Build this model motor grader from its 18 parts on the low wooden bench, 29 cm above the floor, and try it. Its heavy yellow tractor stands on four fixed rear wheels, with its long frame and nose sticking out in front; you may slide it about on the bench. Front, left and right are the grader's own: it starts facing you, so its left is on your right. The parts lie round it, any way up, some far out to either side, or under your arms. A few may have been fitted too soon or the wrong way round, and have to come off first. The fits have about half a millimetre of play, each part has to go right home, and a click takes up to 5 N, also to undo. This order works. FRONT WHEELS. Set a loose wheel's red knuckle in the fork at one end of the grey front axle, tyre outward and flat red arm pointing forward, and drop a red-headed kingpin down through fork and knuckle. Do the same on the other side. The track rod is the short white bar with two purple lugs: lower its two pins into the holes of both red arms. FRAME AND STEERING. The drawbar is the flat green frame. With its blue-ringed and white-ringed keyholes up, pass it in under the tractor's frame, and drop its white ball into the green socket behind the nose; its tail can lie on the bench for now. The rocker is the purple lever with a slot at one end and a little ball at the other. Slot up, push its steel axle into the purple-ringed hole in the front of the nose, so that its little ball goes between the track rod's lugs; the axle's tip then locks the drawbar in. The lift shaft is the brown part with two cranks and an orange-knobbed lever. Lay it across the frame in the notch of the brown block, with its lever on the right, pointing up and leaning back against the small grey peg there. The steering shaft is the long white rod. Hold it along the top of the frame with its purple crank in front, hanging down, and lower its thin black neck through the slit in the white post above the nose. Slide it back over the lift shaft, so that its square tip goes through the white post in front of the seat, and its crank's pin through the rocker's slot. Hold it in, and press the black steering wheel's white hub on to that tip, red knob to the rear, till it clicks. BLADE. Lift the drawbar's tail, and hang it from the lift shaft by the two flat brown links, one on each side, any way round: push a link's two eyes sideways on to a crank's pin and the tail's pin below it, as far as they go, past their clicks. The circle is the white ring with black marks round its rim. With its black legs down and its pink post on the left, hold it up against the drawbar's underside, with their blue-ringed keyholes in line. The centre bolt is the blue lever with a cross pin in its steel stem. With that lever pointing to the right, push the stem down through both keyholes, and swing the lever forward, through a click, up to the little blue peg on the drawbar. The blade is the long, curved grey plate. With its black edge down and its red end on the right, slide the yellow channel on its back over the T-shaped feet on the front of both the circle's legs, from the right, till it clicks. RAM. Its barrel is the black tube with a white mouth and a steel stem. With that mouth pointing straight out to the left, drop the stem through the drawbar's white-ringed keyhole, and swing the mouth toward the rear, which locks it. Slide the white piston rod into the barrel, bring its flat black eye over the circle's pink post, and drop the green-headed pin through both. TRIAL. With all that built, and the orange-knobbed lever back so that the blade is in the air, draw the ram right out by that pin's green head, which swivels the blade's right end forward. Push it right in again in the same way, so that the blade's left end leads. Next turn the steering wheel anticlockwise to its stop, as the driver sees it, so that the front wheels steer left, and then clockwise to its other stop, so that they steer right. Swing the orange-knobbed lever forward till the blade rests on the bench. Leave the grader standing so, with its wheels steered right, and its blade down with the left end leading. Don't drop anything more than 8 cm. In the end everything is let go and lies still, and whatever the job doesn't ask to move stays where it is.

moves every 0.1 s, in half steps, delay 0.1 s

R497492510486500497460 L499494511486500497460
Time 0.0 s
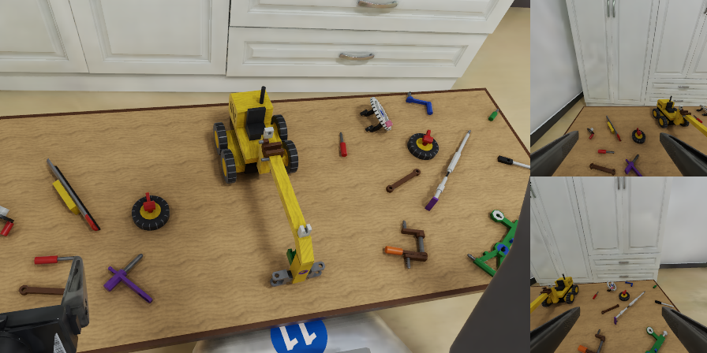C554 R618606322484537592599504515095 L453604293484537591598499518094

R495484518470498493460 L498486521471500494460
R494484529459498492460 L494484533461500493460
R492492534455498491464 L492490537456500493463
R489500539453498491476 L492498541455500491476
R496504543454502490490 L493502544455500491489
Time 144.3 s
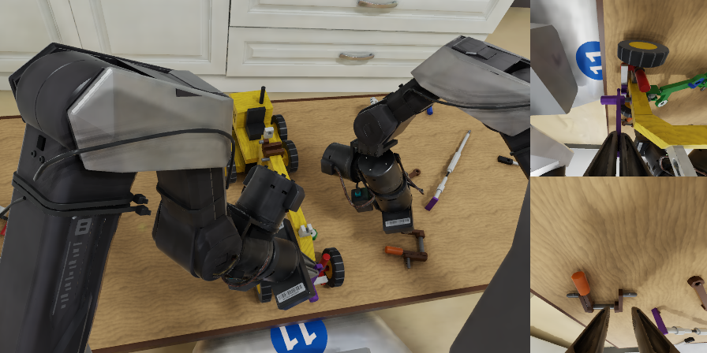C554 R587670346556583494511500599026 L535647313566573518474500596005

L496500516
L495500518
L497500510500500500495
L499500502
hold
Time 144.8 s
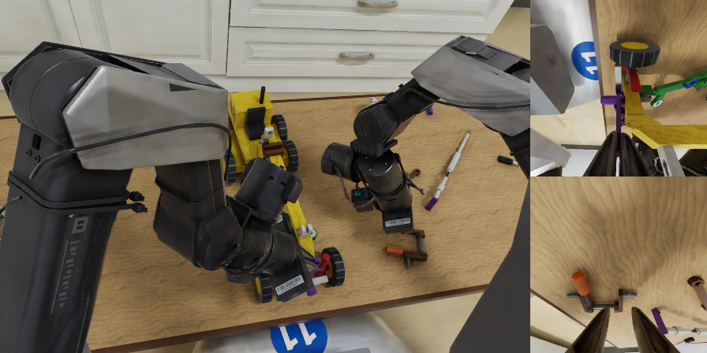C554 R587670346556583494511500599026 L535647315566573518474500596006

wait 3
R507510499
R512518499
R517520497
R514518498
R510510498
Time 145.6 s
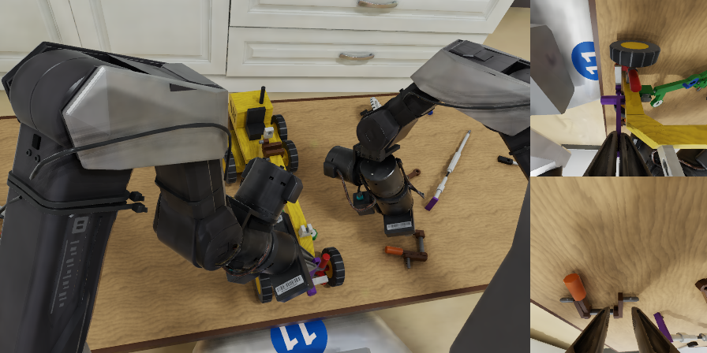C554 R589673346556583494511500599026 L535647315566573518474500596006

R508510497
R509512500
R510514498
R510512498
R508508497
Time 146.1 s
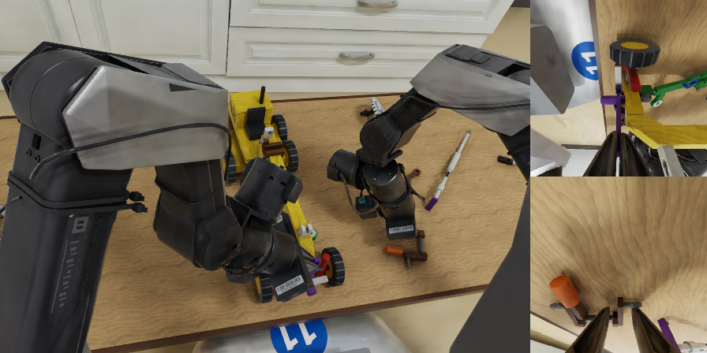C554 R591676346556583494511500599026 L535647315566573518474500596006

R504504500
R502502501499500502474
R502500501499500502474
R500500500500500500487
R500500500500500500495
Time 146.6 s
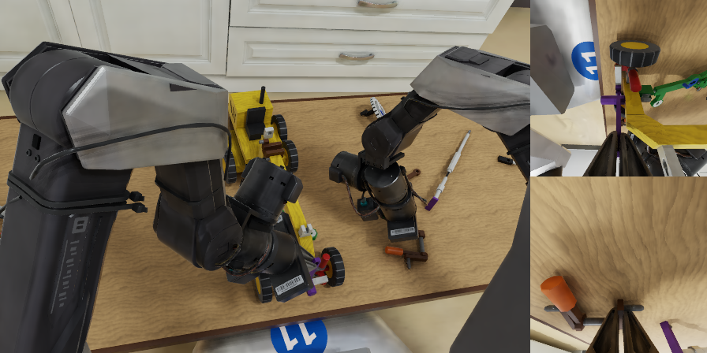C554 R592677346556583494511500599006 L535647315566573518474500596006

R500500500500500500495
R500498500500500500494
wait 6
R486474509505502503494 L500500500500502500514
R476448517509504505494 L500500500500502500510
R476450517509504505494 L502500501500500500507
R462452526516506508494 L496498498
R454452528520508508494 L493496496
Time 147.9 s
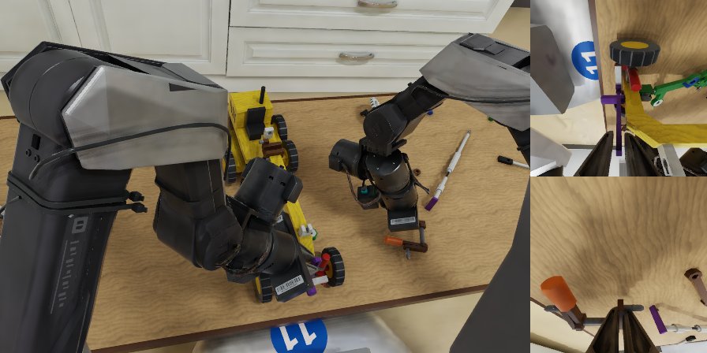C554 R590670348555583495513497599007 L535647315566573518474500597015

R448450532522508509494 L491496495
R443448532521510511494 L483488498
R441448532522512514494 L475480501
R448456527520510513494 L475476505
R450454524520510513494 L471474530513498496500
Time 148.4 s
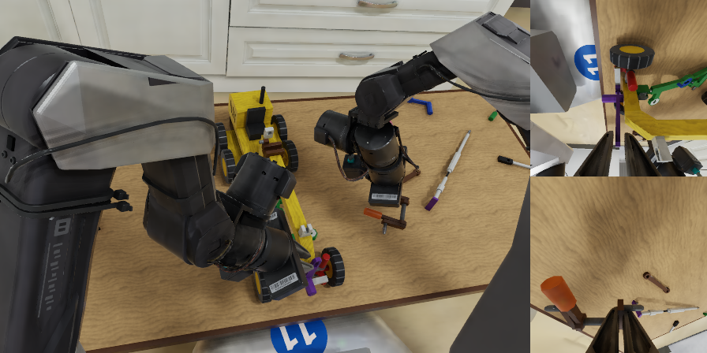C554 R578659355548587505526480595007 L532644315566573518474499597015

R450448524520512513494 L465476552523496494500
R453452521519510512494 L463480555523494494500
R451450520520510513494 L460486560524494497500
R449448516520514515494 L457490566529494497500
R457458514516510513494 L464494553521494498500
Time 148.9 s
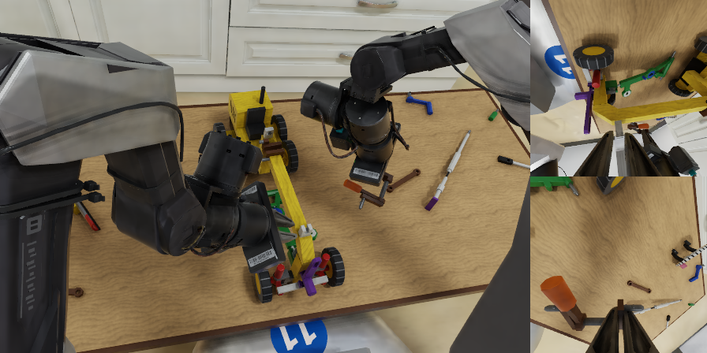C554 R568648360541590515539468586007 L526639326569565532473482595015

R455458513519512516494 L471500535513496500500
R451454513522516518494 L479502523509498500500
R442450513522518523494 L486504513
R440454512521518524494 L492506503
R443466511521518524494 L496506498
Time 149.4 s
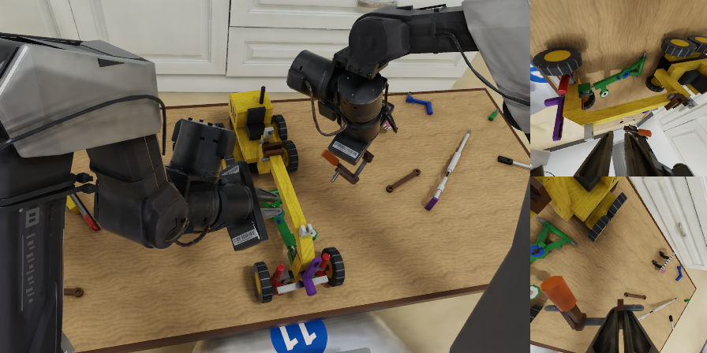C554 R557638364531592525556461573007 L521637334569560540470472591015

R444472509521520524494 L498504499
R442478508520520526494
R440482507519520525494 L498504499
R440488507517520524494
R440494507516518526494
